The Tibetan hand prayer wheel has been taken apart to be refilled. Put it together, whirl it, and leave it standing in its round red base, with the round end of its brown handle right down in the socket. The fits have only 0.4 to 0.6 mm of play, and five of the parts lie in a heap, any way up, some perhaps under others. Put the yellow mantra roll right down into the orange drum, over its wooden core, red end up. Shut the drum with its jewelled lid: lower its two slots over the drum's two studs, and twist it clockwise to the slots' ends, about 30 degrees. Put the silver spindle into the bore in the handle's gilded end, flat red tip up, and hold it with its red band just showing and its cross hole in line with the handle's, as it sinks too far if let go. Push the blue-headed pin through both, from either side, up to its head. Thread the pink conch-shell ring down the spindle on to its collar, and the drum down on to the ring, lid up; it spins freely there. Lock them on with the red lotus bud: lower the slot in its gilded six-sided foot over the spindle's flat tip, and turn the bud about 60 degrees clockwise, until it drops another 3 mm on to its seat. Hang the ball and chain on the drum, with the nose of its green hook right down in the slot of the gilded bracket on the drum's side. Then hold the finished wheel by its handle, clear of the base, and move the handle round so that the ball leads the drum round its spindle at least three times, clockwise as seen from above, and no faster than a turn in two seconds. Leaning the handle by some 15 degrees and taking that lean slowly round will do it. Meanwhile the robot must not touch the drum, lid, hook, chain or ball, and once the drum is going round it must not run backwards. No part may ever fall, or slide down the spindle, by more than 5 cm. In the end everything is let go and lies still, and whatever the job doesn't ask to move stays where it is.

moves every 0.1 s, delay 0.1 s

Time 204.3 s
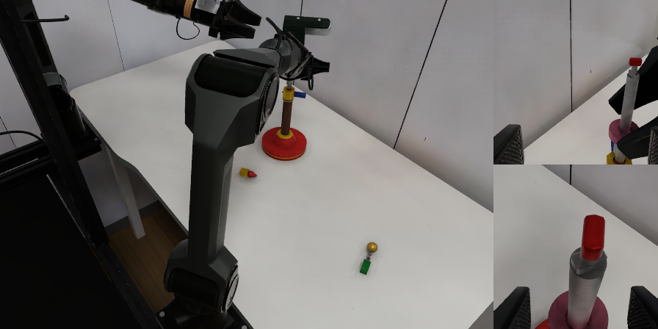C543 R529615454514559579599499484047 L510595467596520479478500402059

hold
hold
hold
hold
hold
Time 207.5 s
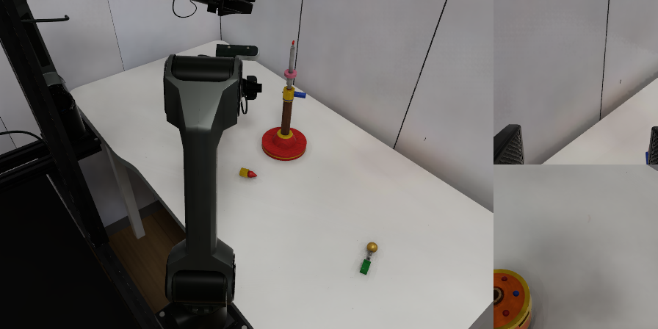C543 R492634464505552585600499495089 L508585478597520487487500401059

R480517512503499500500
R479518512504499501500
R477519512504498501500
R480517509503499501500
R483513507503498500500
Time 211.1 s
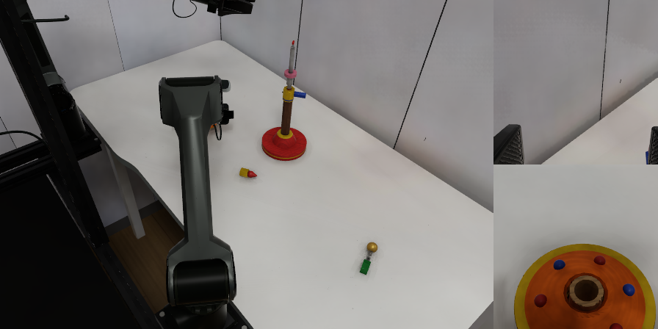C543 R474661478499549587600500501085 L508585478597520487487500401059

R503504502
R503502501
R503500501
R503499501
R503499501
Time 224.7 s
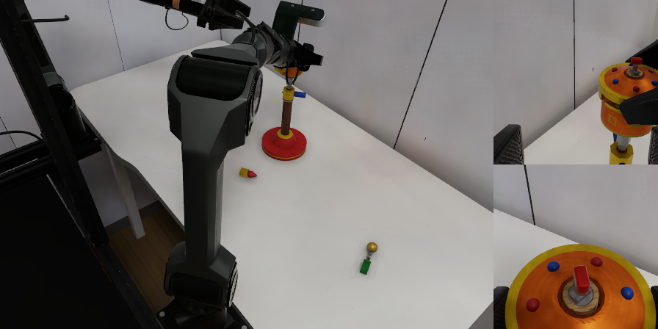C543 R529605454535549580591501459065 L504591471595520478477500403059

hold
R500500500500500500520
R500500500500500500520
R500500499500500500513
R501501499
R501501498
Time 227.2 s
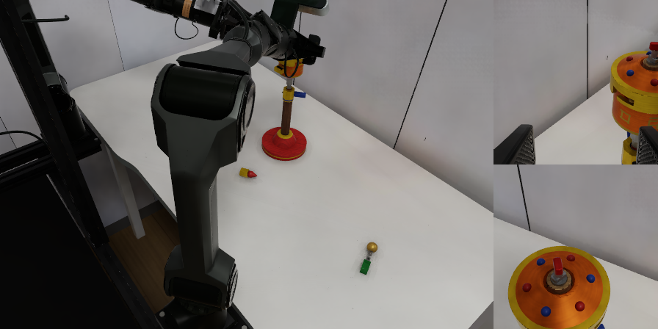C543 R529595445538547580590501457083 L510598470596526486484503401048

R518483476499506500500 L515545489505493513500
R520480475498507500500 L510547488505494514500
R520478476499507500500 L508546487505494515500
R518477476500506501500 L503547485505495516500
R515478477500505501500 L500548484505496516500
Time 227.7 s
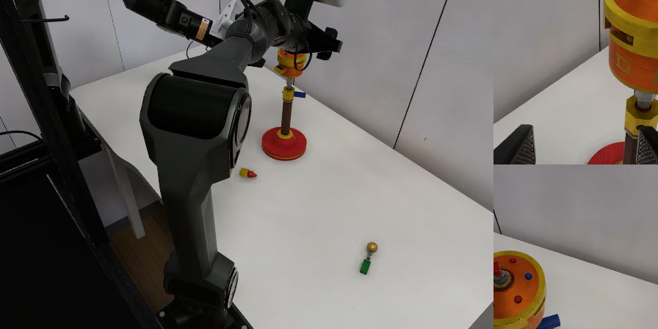C543 R536587435545548575586501448083 L515614465591542496492508401048

R513480479500504501500 L498545484505497515500
R507487487 L494545482506498516500
R503494494 L491545481506499517500
L490542482506499516500
L486541482506500517500
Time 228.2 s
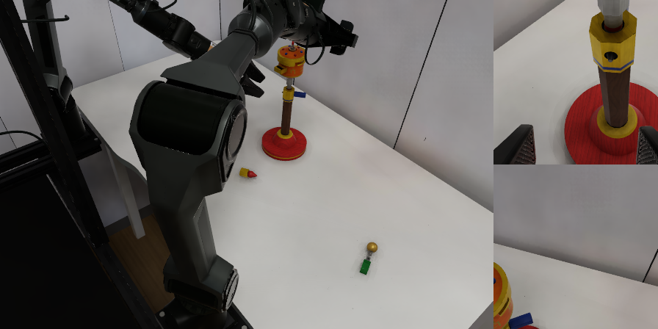C543 R540581428548549573583502444083 L513631458580560503493514401048

R499499502 L483541481506501517500
R499499502 L483538482506501516500
R499499501 L480538482506502517500
L478538481506502518500
L479534483506502516500
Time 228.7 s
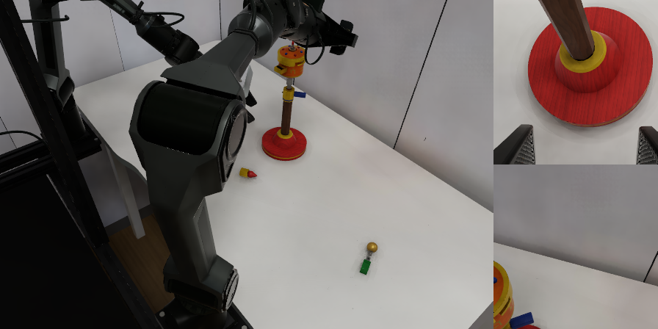C543 R540581428548549573583502444083 L507645451566575507488520403048

L477533483506502517500
L476533482507502518500
L485527486507501519500
L495520489507499519500
L506510490505498518500
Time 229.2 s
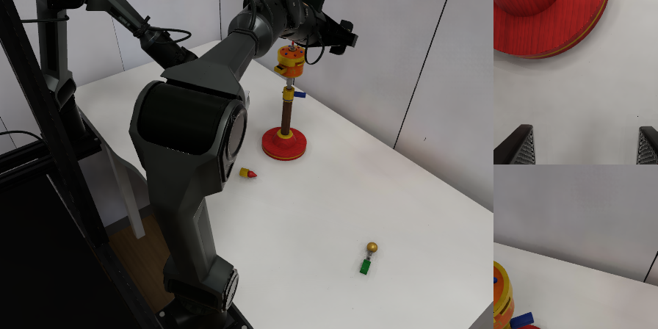C543 R540581428548549573583502444083 L500657445547587513481524405048

L511506488503497519500
L509505480500499521500
L505505473497501522500
L499504469494503521500
L496503470493505518500
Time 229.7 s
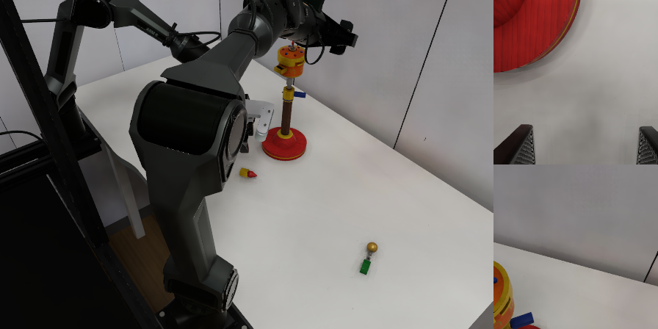C543 R540581428548549573583502444083 L505659439523596515479520404048

L494502474494505514500
L495502480496504510500
L495501483497504508500
L496501485497504507500
L496500486497504506500
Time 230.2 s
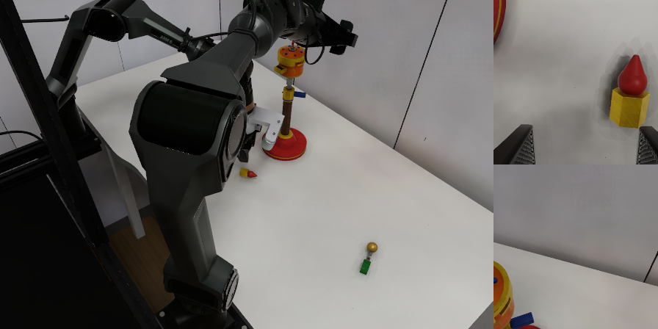C543 R540581428548549573583502444083 L505659431509599506473508404048

L495500487497504506500
L495501487498504506500
L496501487498504506500
L496501489498503505500
L496501492499502503500
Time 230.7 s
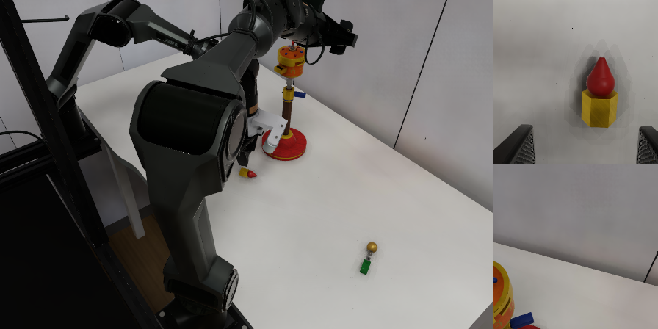C543 R540581428548549573583502444083 L505659427503600501469502405048

L496501495
L497501496
L497501497
L497501497
L498501497
L498501498
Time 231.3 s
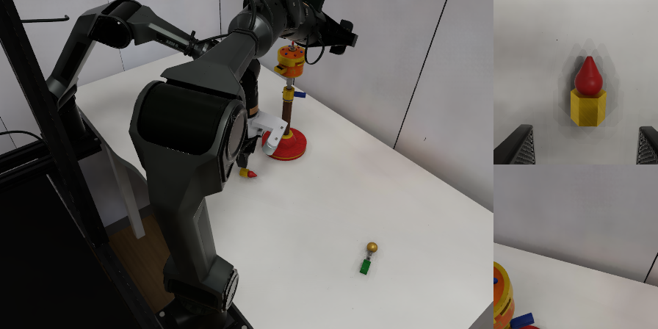C543 R540581428548549573583502444083 L504659425502600500468501405048

hold
hold
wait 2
L501507502500500500495
L502515502500500500495
L502520503
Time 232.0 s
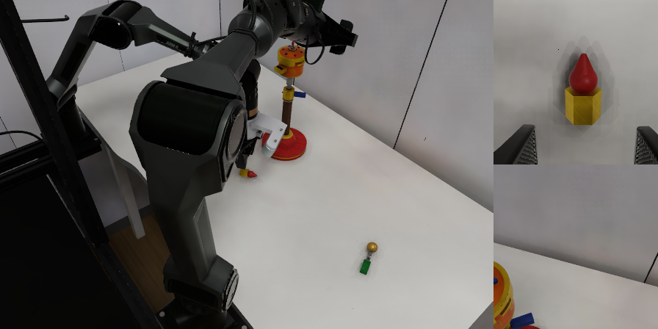C543 R540581428548549573583502444083 L503660425500600501468501405044

L502522503
L501519503
L501516504
L501514504
L502512503
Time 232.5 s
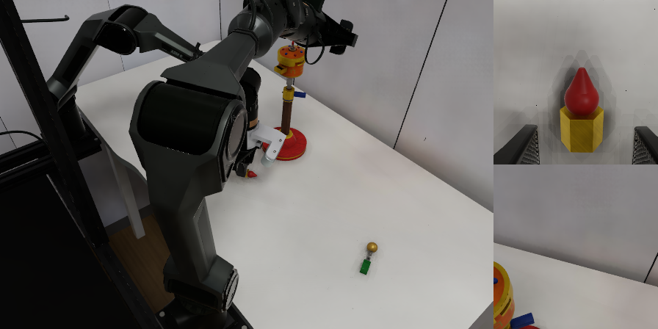C543 R540581428548549573583502444083 L503667425500600501467501406043

L501511503
L501511503
L501511504
L501510504
L500507504
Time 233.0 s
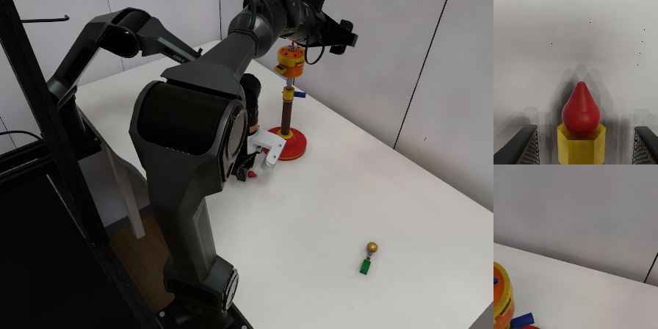C543 R540581428548549573583502444083 L504670425500600501467501406043

L500504503
L500503503
L501502504
L501502504
L500502503
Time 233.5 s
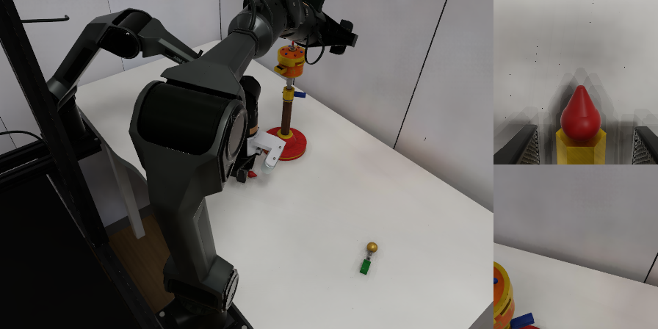C543 R540581428548549573583502444083 L504671425500600501467501406043

L500502502
hold
hold
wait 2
L500499500500500500492
L500499500500500500492
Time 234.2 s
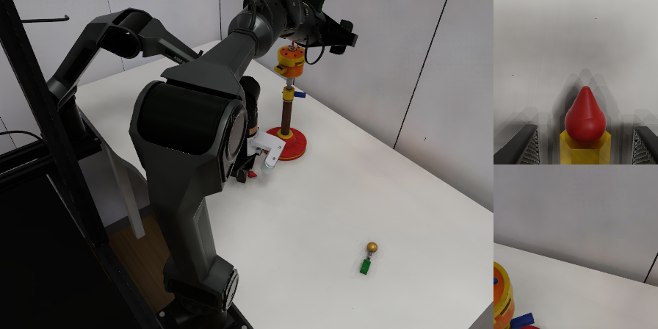C543 R540581428548549573583502444083 L503672425500600501467501406041

L500500500500500500485
L500500500500500500485
L500500500500500500485
L500500500500500500486
L500499500500500500486
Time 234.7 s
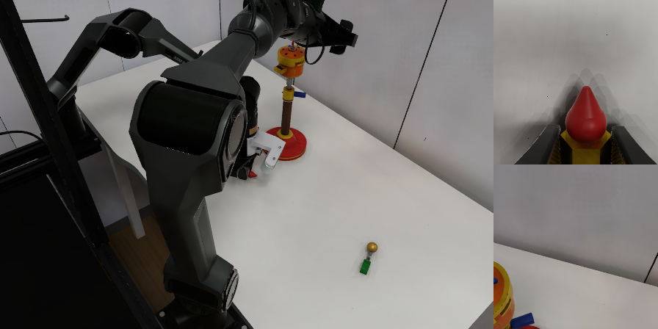C543 R540581428548549573583502444083 L503672425500600501467501406022

L500500500500500500492
L500500500500500500492
L500499500500500500492
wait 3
R506510491495500502500 L500491499
R512520481491499505500 L500482499
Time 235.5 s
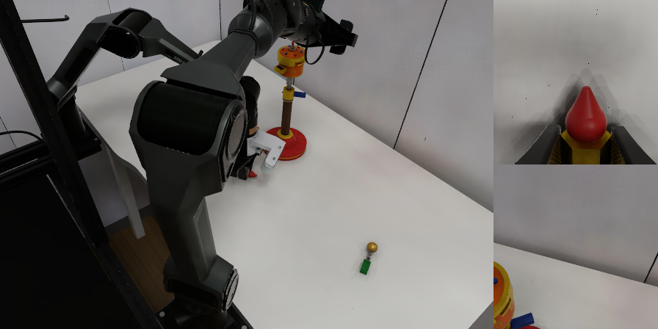C543 R540581428548549573583501445083 L503672425500600501467501406022

R511519482491499505500 L501483499
R507524477489497507500 L507478493497501496490
R505528472488495509500 L512475487495502493490
R501528470489490511500 L520475478491503487490
R496526471491487512500 L527475472488503483490
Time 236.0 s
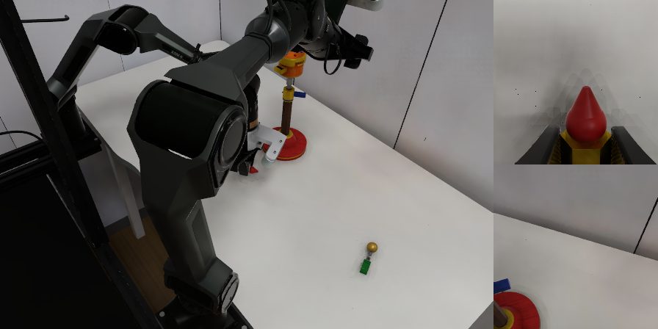C543 R545587420541560569585502447083 L505666424503600498466499406022

R490517478496483511500 L533475468486503480490
R487509483500482509500 L534476467486502479490
R488505490501486506500 L523482475491502485490
R488497493505486504500 L523479477491501484490
R488492493508485503500 L525474476491501482490
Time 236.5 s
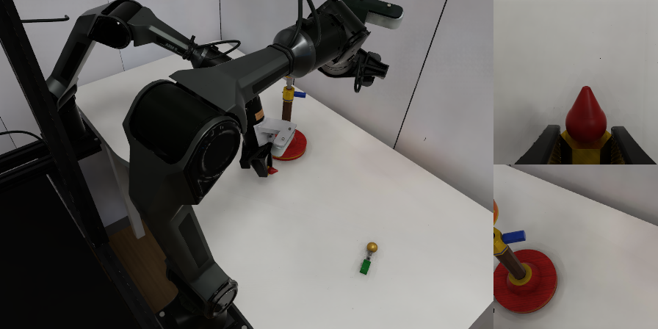C543 R545590413522564574592511464083 L516659415526595482463493407022

R489493494507488502500 L521478480492500485490
R490487496510488500500 L524472480492500483490
R491482496513487498500 L526468480491499481490
R493476495516487495500 L530461481491498478490
R494471495518487494500 L532456482491496476490
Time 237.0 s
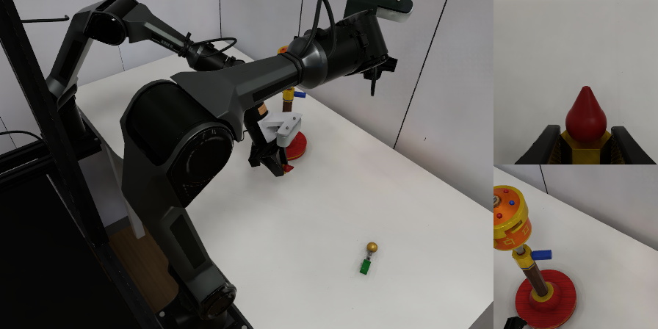C543 R544583411511551585597513480083 L526651408545585473462491408022

R495468495518489492500 L531452487492495475490
R496467494518491491500 L530451491492494475490
R497470493517493491500 L527450497493492476490
R498473492515494491500 L525449501494491476490
R495484495510494495500 L522448506495489477490
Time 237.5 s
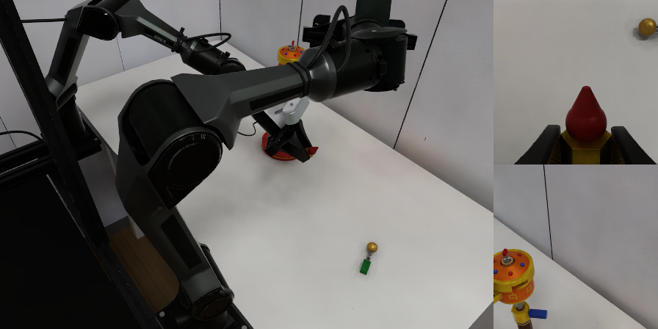C543 R547568408509527596599502490083 L538636406571564471467494406022

R493493498505495498500 L519448509497488477490
R492500500502496501500 L513461507497491484490
R492503500501497502500 L510462510498490485490
R493503500500497502500 L508461514498488484490
R493503500500497502500 L506467511499490487490
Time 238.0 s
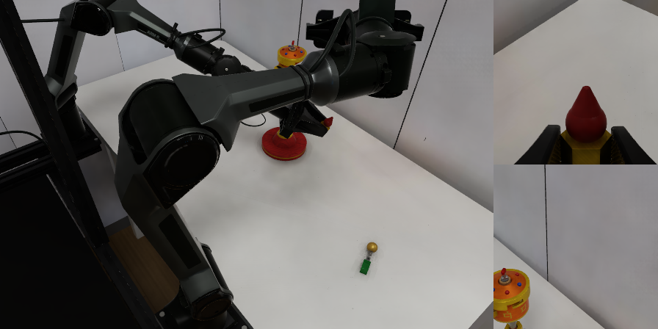C543 R547565408508520598600498492083 L545621411588543481480497402022

R494502500500497502500 L505464516499488486490
R496502500 L503462521499487485490
R498501500 L501468517499489488490
L499467521500487488490
L497466524500485488490
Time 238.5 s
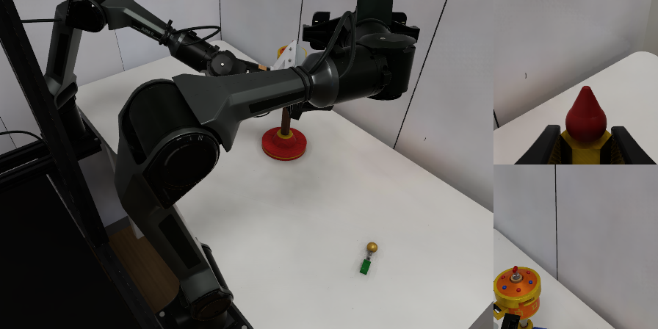C543 R546565408505520598600499495083 L547611419596528496496500400022

L496471519501488490490
L493471523501486490490
L490470528501484490490
L491475522501487491490
L489474525501485491490
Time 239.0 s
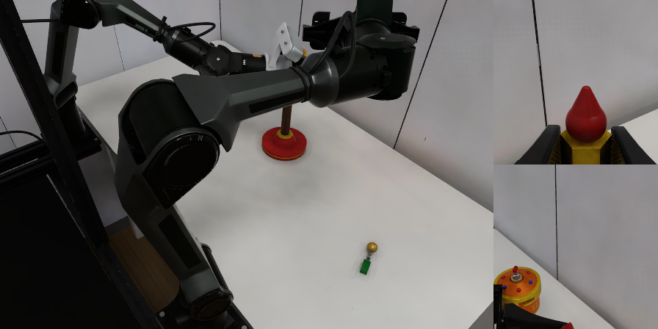C543 R546565408505520598600499495083 L546601430598516516516502401022

L486474528502483491490
L488479521502487493490
L487478523501485493490
L486477524501482493490
L481476527501478493490
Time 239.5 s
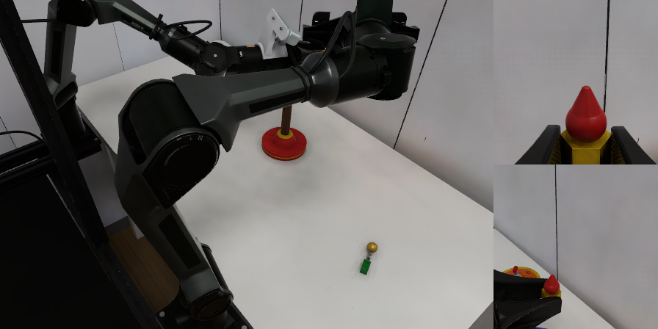C543 R546565408505520598600499495083 L542595440593507536536502407022

L479475527501477493490
L484482518501484495490
L485488513501486496490
L486492510500488498490
L487492509500488498490
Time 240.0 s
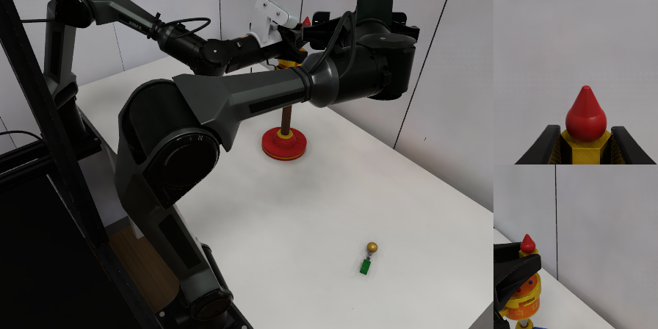C543 R546565408505520598600499495083 L535589450581500559559502419022

L491493505500492498490
L492496504500494498490
L493499502500495499490
L493501501500495499490
L495501499501496499490
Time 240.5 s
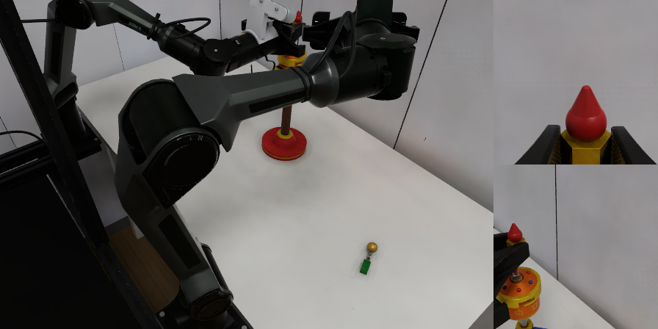C543 R546565408505520598600499495083 L531588454574499568568501426022

L497503498
L499505497
L499506496
L500505496
L500502495
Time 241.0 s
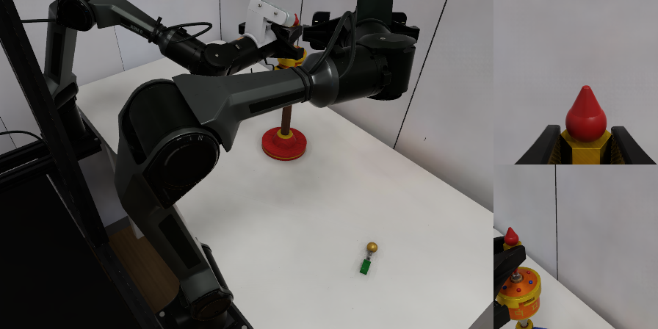C543 R546565408505520598600499495084 L530590455571499570570502429022

L500499495
L500498495
L500498495
L500498495
L501499496
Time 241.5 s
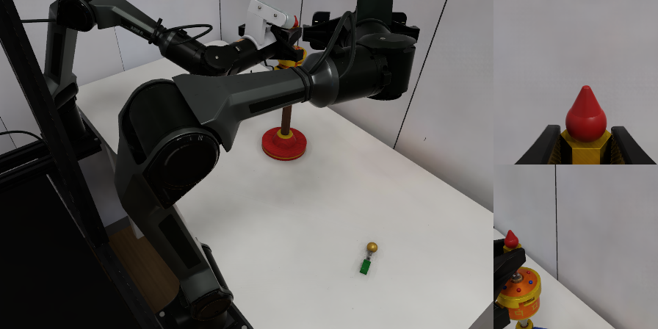C543 R546565408505520598600499495084 L530590455571499570570501429022

L501499497
hold
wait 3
L500502500
L500506500
L500505500
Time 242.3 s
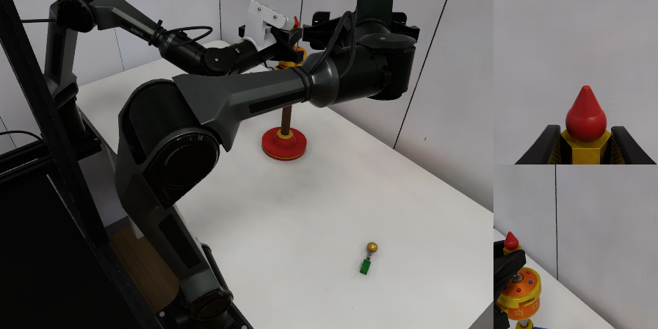C543 R546565408505520598600499495084 L530590454572498570570501428022

L500506500
L500507500
L500505500
L500504500
L500502500
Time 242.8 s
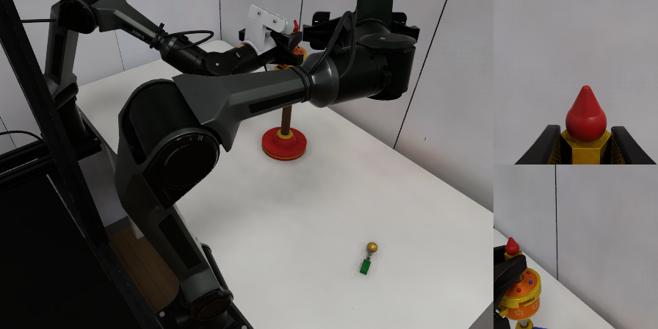C543 R546565408505520598600499495084 L530592454572498570570501428022

hold
hold
hold
L499501500
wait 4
L500501500
L500502501
L500503501
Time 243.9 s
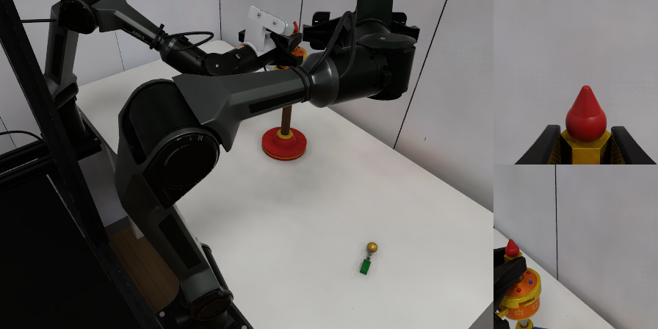C543 R546565408505520598600499495084 L530593454572498570570501428022

L500503501
L500504500
L500504500
L501505500
L501505500
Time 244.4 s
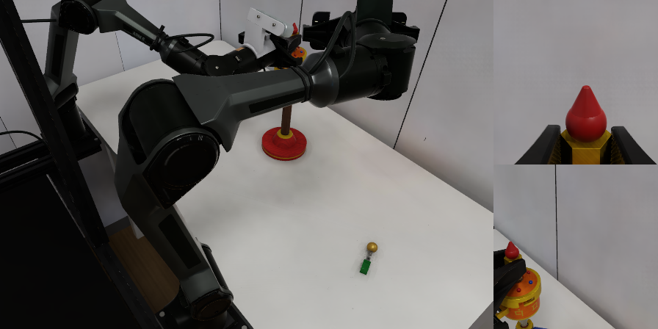C543 R546565408505520598600499495084 L530594454572498570570501428022

L501505500
L500505501
L500505501
L500505501
L500504500
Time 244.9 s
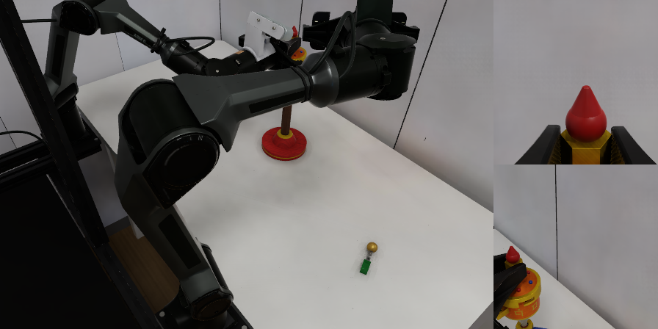C543 R546565408505520598600499495084 L530596454572498570570501428022

L500504501
L500503501
L501502500
hold
hold
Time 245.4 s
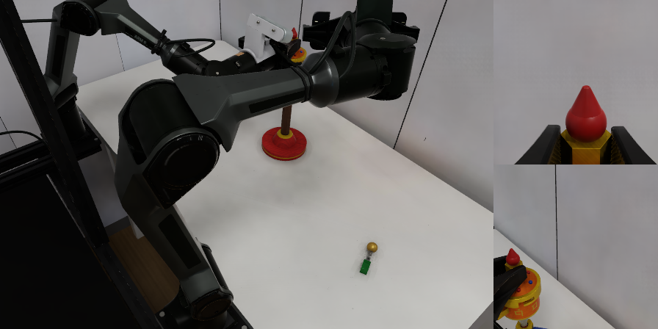C543 R546565408505520598600499495084 L530596454572498570570501428022

L501500502500505500490
L502499503500511500490
L502499502499517500490
L503499502499521500490
L502499501499522500490
L502499499500523500490
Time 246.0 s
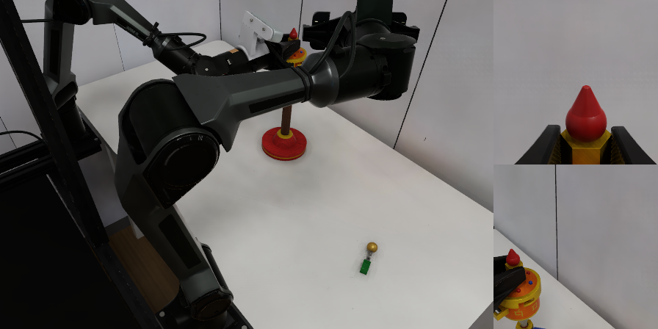C543 R546565408505520598600499495084 L530596454583497555556502417022

L501499499500523501490
L501499499500523501490
L500499499500523501490
L500499499499523501490
L499499499500522501490
